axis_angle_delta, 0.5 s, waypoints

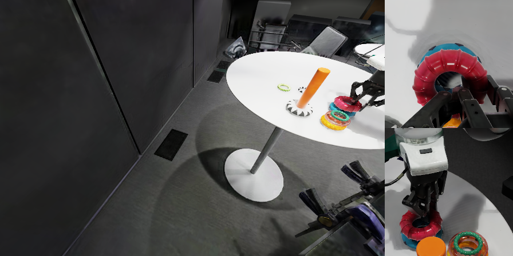R 447 -320 47, 0 0 -100, -95 -31 0, 27. Camera 282 521 452, 62 -29 -73, -42 -91 0

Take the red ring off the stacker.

position: 0.2 -0.1 -0.2; rotation: -0.92 -0.20 -0.34 0.5; gripper: 5.7
